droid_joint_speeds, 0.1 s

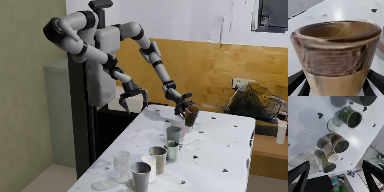R joints -74 83 -105 -144 -29 43 -37, 349 -206 256, 43 -6 -90, 85 36 38, 89. L joints -13 62 -52 -97 38 -11 -2, 480 204 75, 71 -48 -52, -59 -80 -7, 73. Torso joints 680. Base. Camera 1000 -1532 857, -40 85 -34, 91 42 0

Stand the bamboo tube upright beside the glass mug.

[0.00, 0.00, 0.00, 0.00, 0.00, 0.00, 0.00, 0.00, 0.40, -0.16, 0.18, 0.27, -0.22, -0.86, 0.00, 0.31, 0.000, 0.000, 0.000, 0.00]
